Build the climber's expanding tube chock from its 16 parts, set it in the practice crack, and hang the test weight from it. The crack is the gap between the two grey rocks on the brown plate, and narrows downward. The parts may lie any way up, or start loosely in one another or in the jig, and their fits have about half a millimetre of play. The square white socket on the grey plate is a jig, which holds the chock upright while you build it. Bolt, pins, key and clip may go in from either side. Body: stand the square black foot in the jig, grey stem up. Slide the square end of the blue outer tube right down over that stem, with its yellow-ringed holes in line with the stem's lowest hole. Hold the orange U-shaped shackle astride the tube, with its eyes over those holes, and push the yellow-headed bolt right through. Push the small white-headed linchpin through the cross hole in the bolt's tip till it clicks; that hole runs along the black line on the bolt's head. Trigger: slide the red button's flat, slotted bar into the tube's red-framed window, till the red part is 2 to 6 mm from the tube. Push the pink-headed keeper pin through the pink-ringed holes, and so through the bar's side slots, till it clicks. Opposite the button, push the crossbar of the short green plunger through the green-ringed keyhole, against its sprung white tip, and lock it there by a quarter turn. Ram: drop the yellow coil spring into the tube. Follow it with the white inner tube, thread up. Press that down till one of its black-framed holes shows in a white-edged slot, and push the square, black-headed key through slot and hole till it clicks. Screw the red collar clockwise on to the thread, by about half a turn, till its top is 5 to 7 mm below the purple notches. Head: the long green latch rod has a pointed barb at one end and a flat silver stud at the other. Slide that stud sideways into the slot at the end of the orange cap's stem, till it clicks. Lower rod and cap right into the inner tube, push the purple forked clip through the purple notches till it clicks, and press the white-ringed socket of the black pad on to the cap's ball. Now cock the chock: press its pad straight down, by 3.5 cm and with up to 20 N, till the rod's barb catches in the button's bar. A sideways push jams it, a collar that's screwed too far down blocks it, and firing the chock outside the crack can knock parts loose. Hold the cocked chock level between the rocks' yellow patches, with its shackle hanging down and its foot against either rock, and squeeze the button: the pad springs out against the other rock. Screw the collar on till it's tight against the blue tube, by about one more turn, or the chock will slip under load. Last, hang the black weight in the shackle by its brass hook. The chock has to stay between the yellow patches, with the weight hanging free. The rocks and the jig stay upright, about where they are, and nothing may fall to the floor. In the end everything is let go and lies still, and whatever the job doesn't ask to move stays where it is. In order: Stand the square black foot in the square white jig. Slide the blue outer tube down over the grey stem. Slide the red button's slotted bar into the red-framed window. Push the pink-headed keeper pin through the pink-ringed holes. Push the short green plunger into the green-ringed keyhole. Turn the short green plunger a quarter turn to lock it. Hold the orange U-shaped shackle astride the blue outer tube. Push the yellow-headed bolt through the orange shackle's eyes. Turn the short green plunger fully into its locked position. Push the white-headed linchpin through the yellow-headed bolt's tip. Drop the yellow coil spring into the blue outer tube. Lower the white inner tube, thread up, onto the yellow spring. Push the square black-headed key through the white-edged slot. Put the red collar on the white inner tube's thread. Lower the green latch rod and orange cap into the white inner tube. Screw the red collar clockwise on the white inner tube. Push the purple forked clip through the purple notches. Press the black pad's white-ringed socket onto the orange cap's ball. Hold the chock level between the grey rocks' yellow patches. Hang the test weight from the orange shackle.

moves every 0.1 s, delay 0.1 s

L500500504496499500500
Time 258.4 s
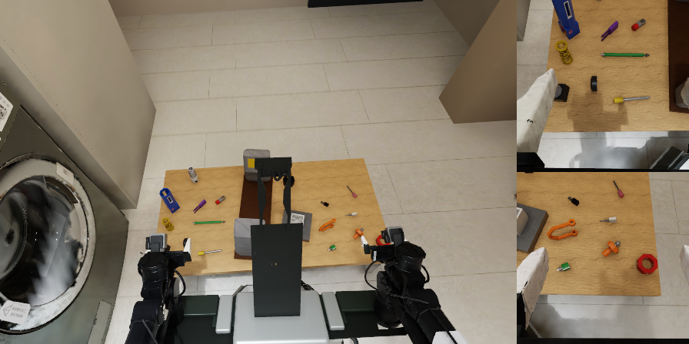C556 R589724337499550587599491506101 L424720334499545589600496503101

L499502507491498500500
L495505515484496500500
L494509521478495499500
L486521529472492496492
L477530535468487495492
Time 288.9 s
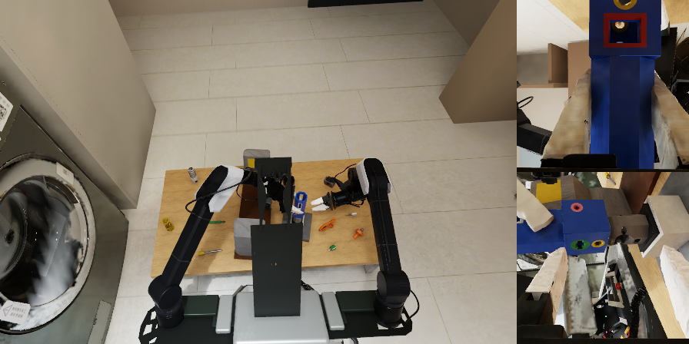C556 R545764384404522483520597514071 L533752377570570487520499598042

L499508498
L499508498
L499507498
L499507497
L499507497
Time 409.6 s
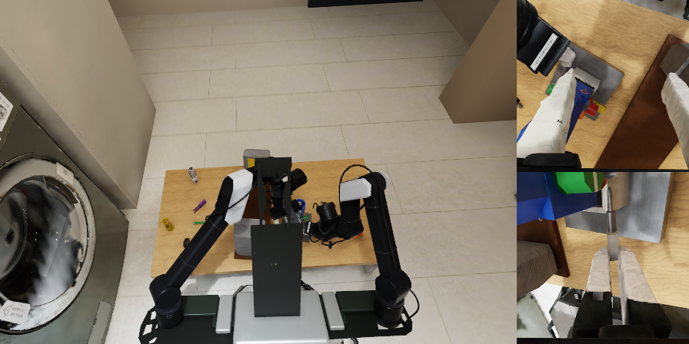C556 R537776361456585530585550483007 L519742353520589460404509472070

L503495490503531485500
L502495492504530485500
L506502510508517486500
L510509526511504487500
L505513533510494491500
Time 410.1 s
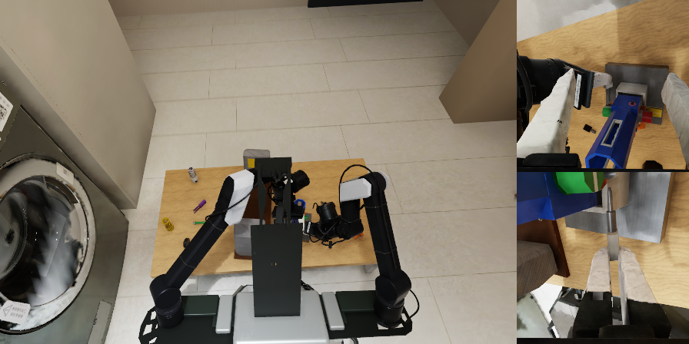C556 R537776361456585530585550483007 L523742352524589460408534520070

L499514535508487495500
L497510527506488497500
L496507518505491498500
L497503509502495499500
L496501503
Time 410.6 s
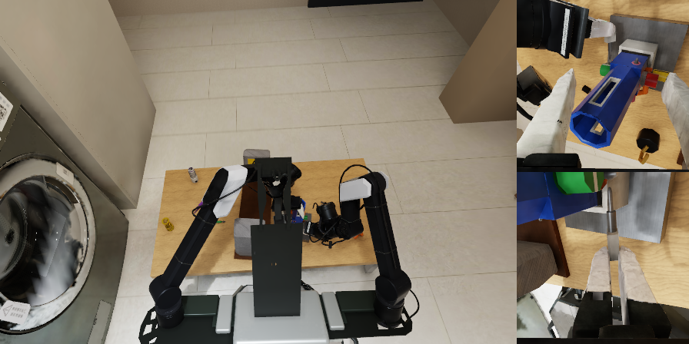C556 R537776361456585530585550483007 L524747364537590476409540511070

L498501502
L498501502
L498501502
L498500502
hold
hold
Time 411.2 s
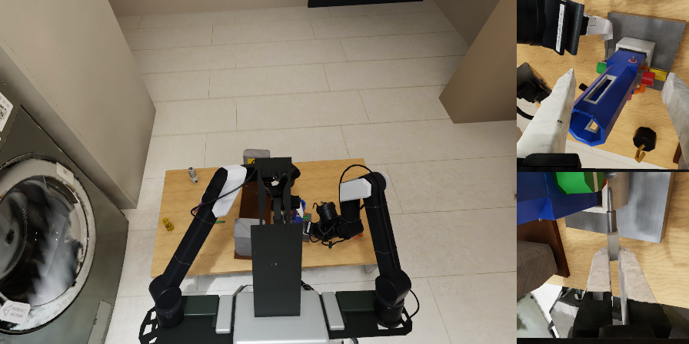C556 R537776361456585530585550483007 L523747365536590476409540510070

hold
R500500502501501500493
R499500503502502500493
R499501502
R498501500501502499493
R499502499
R498501498
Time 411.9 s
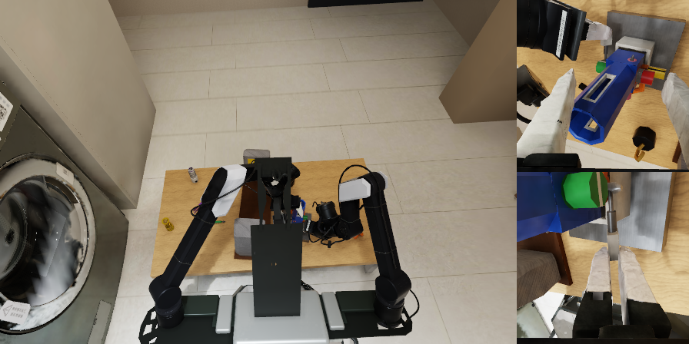C556 R537776363458584534584550482007 L523747365536590476409540510070

hold
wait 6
R500500499499499501493
R500499498498499501493
R501498499497500500493
R501498498497500500493
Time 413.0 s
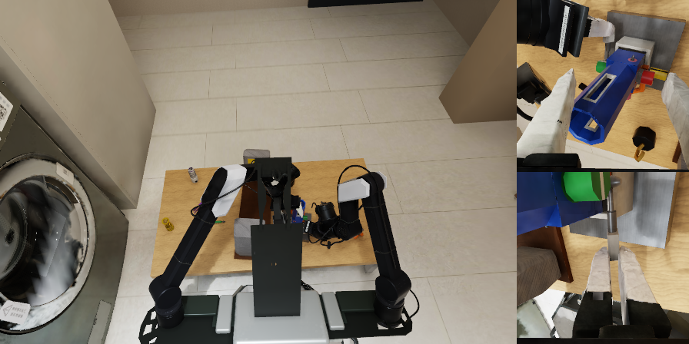C556 R537776362457585532585550481007 L523747365536590476409540510070

R500497502
R500498502
hold
R500499502
hold
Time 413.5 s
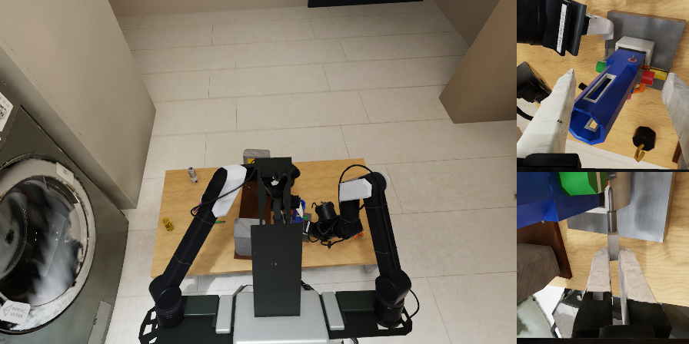C556 R537776361457585530585550480007 L523747365536590476409540510070

hold
hold
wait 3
R500500502
R500500504
R500500505501501501493
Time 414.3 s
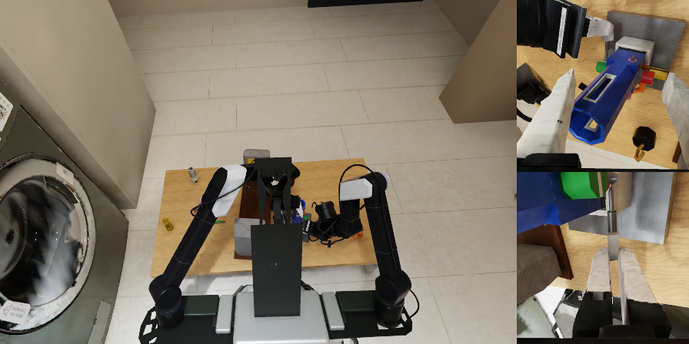C556 R537776362457585530584550480007 L523747365536590476409540510070

R500500505
R500501505
R500501505500501500493
R500501503
hold
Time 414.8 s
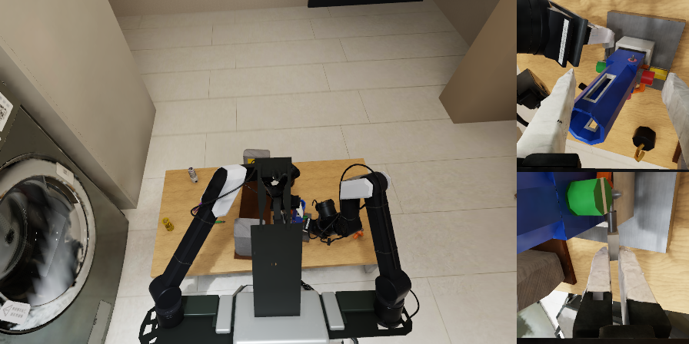C556 R537775364456584531584551479007 L523747365536590476409540510070

hold
hold
R500500502
R501500503
R501500505
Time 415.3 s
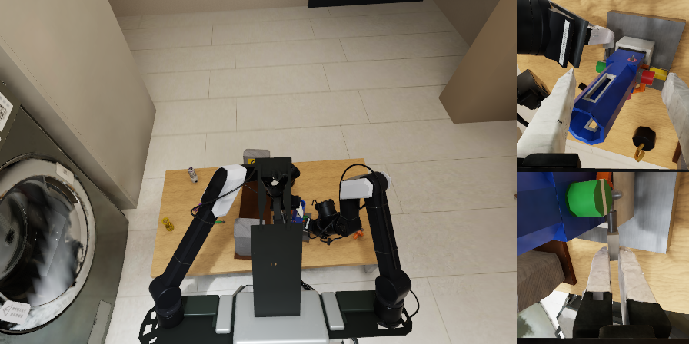C556 R537776364456584531584551479007 L523747365536590476409540510070

R501500504500499499493
R501499505
R501499507
R502499508501499499493
R502499510
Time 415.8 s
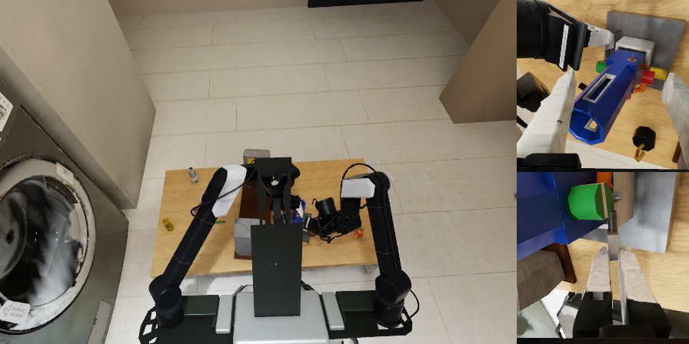C556 R537775365456585528584550480007 L523747365536590476409540510070

R501499510
R501500509503501499493
R501500509503501499493
R501499509503502500493
R501499509503502500493
R501499509504501499493
R501499509504501499493
R501499509503502500493
R501499509503502500493
R501499509503501500493
R501499510503501499493
R501499509503502499493
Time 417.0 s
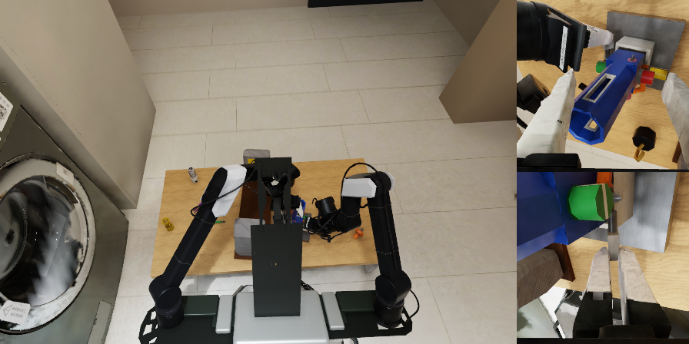C556 R537775365456586527585550480007 L523747365536590476409540510070

R501499509503502500493
R501500509504501500493
R501500507503501499493
R501499504501501499493
R500499502
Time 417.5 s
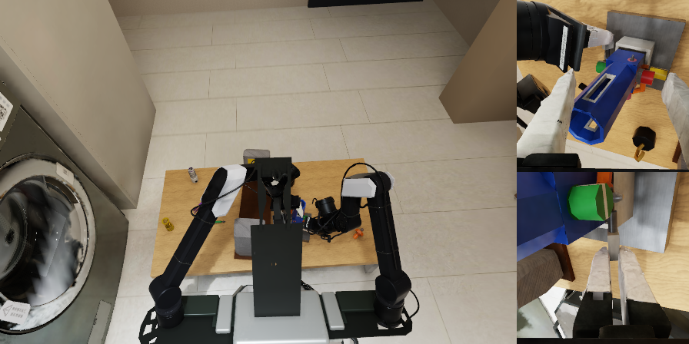C556 R537775365456586527585550481007 L523747365536590476409540510070

R500500500500500499493
hold
hold
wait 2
R501500503501500500493
R501500504502500501493
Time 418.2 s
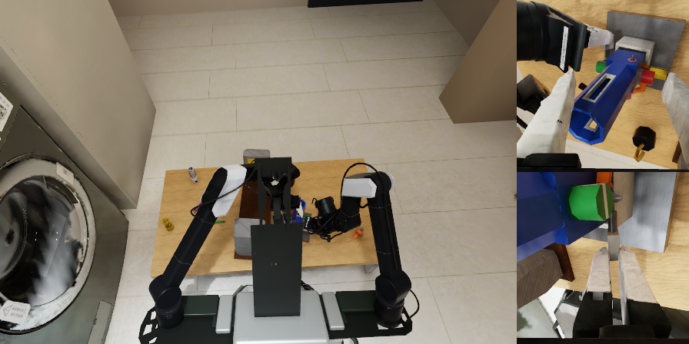C556 R537775365456586527585549480007 L523747365536590476409540510070

R501501506
R502501507503500501493
R502502509504500501493
R502502510504500501493
R503501510504501500493
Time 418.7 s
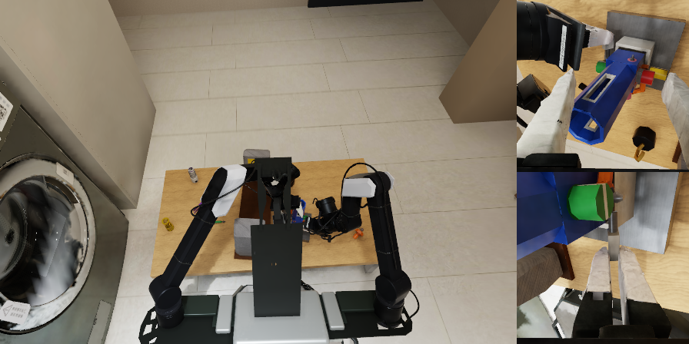C556 R537776365454585527584551483007 L523747365536590476409540510070

R503500510504502499493
R503500510503502499493
R503500510503502499493
R503500510503502499493
R503500510503502499493
R503500510503502499493
R503500510503502499493
R503500510503502499493
R503500510503502499493
R503500510503502499493
R503500510503502499493
R503500510503502499493
R502500508
R501500505502501499493
R501500503501500499493
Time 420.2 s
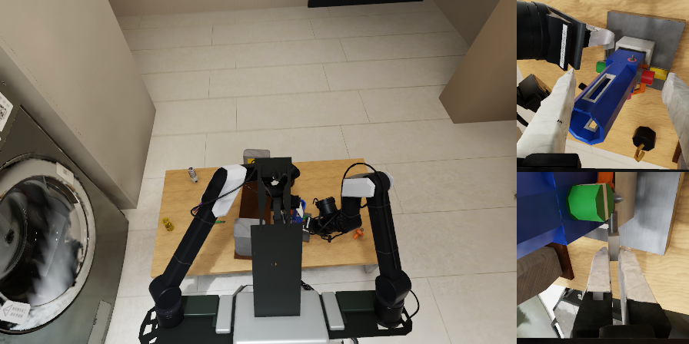C556 R537776365454585527584551483007 L523747365536590476409540510070

R500499501500500500493
R500499501
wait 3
R501500502
R501501504501500500493
R501501506501501500493
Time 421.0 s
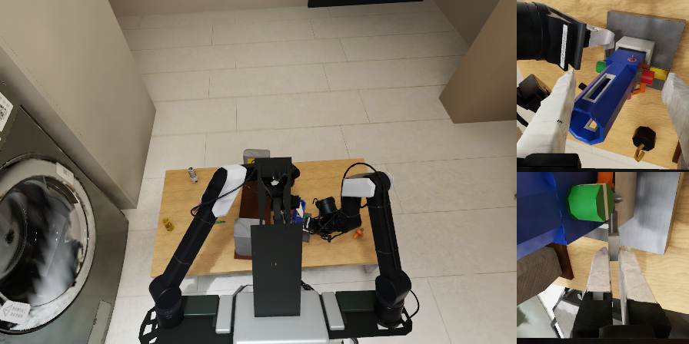C556 R537776365454585526584551483007 L523747365536590476409540510070

R501500508502502499493
R501500509503502499493
R501500511503502499493
R502501513504502500493
R502501514504503500493
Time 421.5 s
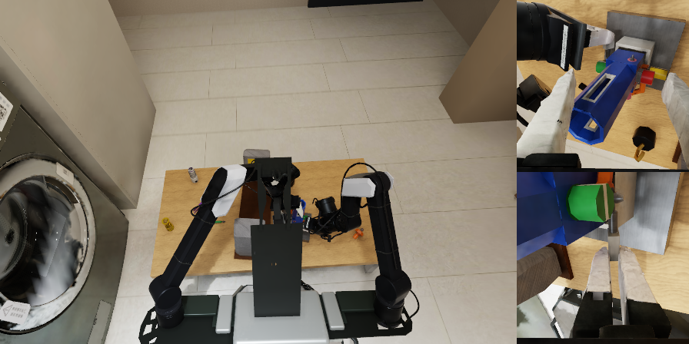C556 R537776365454585526585551483007 L523747365536590476409540510070

R502500514504503500493
R502500514504503499493
R503499514504503499493
R502499514504503499493
R503499514504503499493
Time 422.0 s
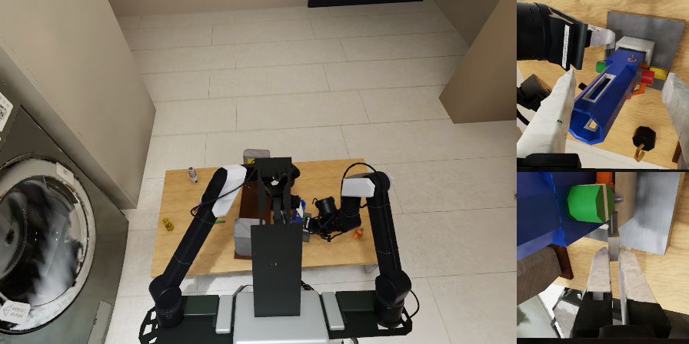C556 R537776365454585526585551483007 L523747365536590476409540510070

R503499514504503499493
R503499514504503499493
R503499514504503500493
R503499514505503500493
R503499514505503499493
R503499514504503499493
R503499514504503499493
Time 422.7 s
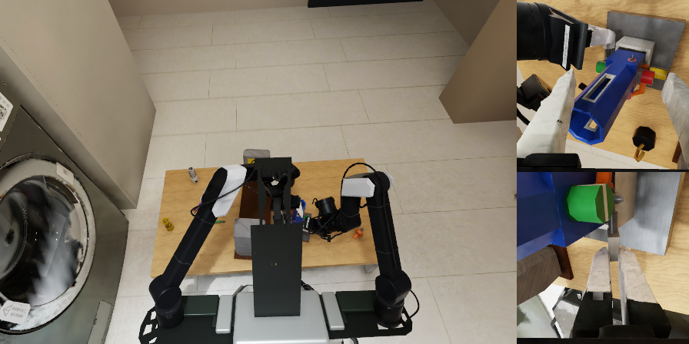C556 R537776365454585526584551483007 L523747365536590476409540510070

R503499514504503499493
R502499511504502499493
R502499509503502500493
R501499507502501500493
R501499505
R501499503501501500493
R500500501500500500493
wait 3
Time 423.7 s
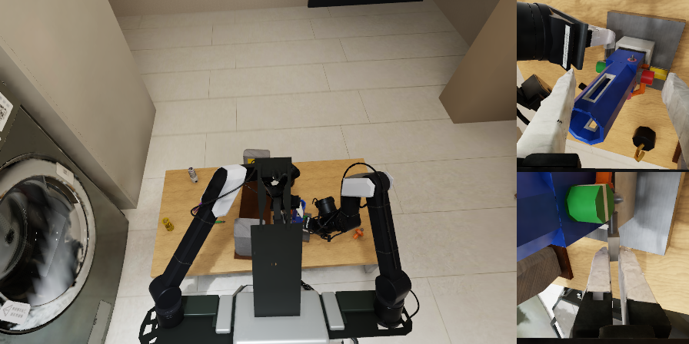C556 R536776365454585525585551483007 L523747365536590476409540510070

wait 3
R501500503501501500493
R501500505
R501500506502501500493
R501501508503502499493
R501501509503502499493
R501501511504502499493
R502501512504503500493
R502501514504503500493
R502500515505503499493
R503500517505503499493
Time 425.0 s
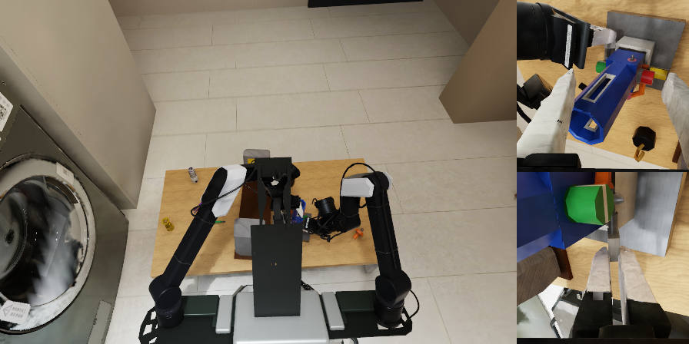C556 R536777365454585525585551484007 L523747365536590476409540510070

R503500517505504499493
R503499517505504499493
R503499517505504499493
R503499516505504499493
R503499516505504499493
R503498516505504499493
R503499516505504499493
R503498517505504500493
R503499516505504500493
R503499516505504499493
R503498516505504499493
R503498517505504499493
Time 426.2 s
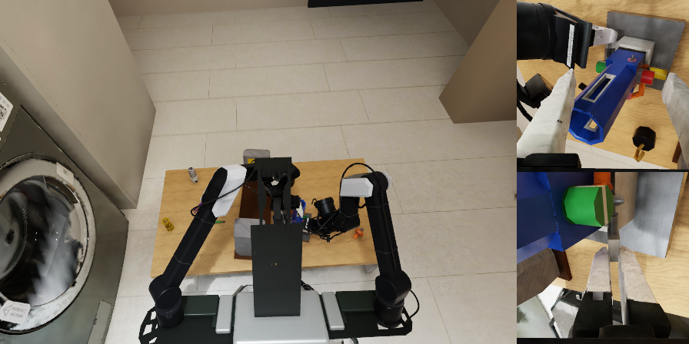C556 R536777365454585525585551484007 L523747365536590476409540510070

R503498516505504499493
R503498514504503499493
R502498511504503499493
R502499508503502500493
R501499505502501500493
R501499503501501500493
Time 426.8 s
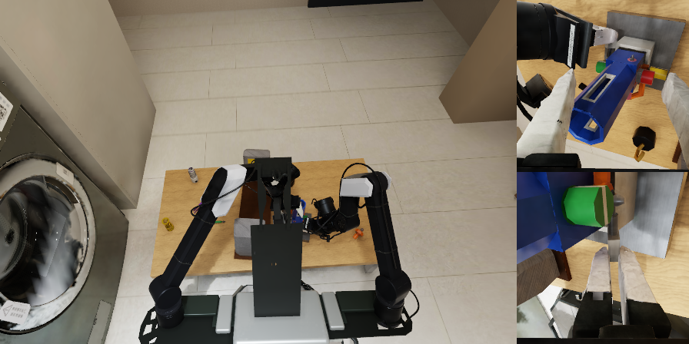C556 R536778365454585525585550484007 L523747365536590476409540510070

R500499501500500500493
hold
hold
hold
hold
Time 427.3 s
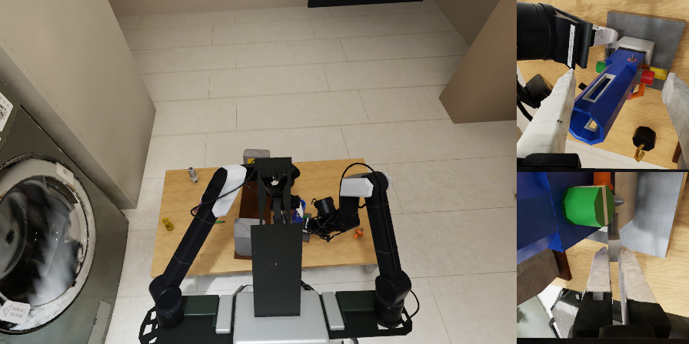C556 R536777365454585525585550484007 L523747365536590476409540510070

R501500501
R502500501501499499493
R503500501500498499493
R503500500500498499493
R504501500500498499493
R504501499
R505501499499498499493
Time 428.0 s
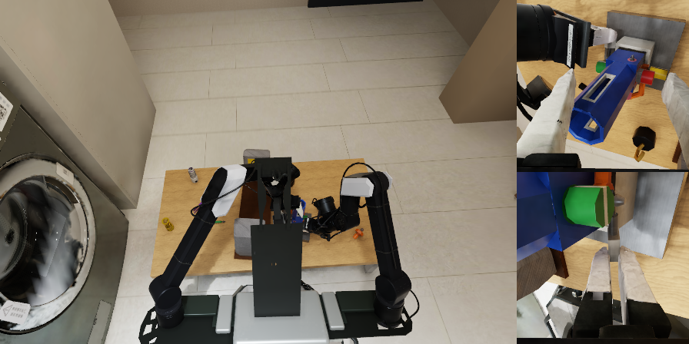C556 R536778365453585523586550487007 L523747365536590476409540510070

R505501499
R505500500
R505500501500499498493
R505500503
R505500505
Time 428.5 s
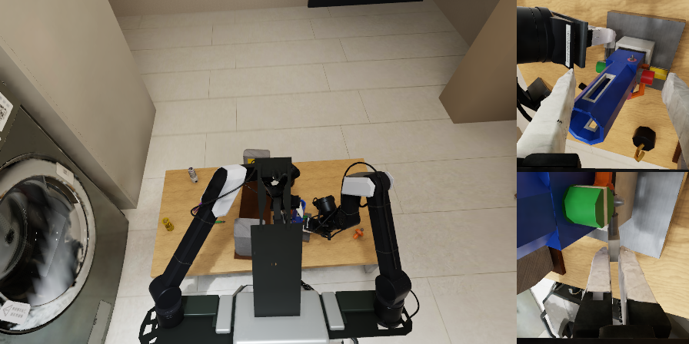C556 R537777364453586521586550490007 L523747365536590476409540510070

R505500506
R505499508
R505499509
R505499511502503499493
R505499511502503499493
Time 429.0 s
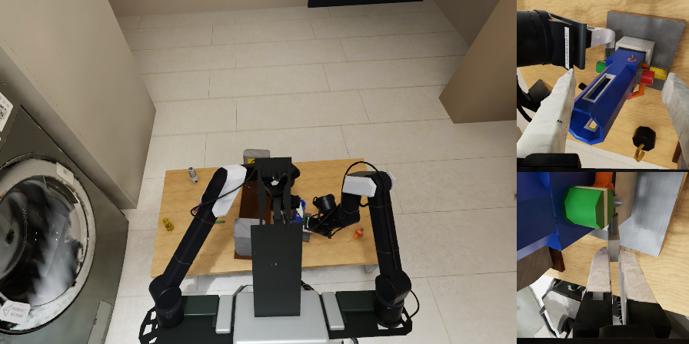C556 R537777364453586518586549491007 L523747365536590476409540510070

R505499510502503499493
R505500511503503499493
R505500511503503499493
R505500510503503499493
R505500510503503499493
